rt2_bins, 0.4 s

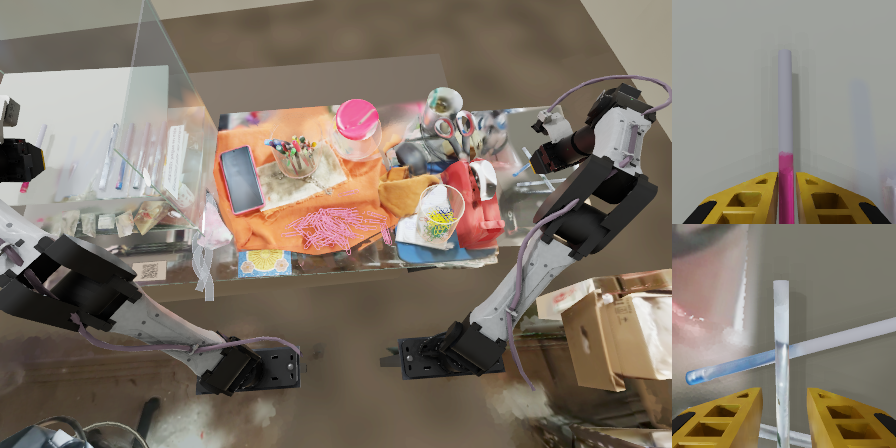R 418 -502 58, 23 7 -97, 29 -96 0, 24. L 367 543 275, 57 8 -82, -2 -99 -11, 8. Camera -9 23 798, 38 -2 -93, -7 -100 -1

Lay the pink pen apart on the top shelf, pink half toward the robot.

0 128 128 126 128 128 128 194 129 128 121 128 128 128 255
